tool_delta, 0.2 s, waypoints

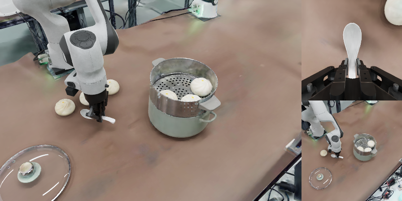R -180 644 536, -1 100 1, 30 0 95, 16. Camera 718, 1 72 69, 100 -1 0

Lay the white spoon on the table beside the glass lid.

R545478493500499500484
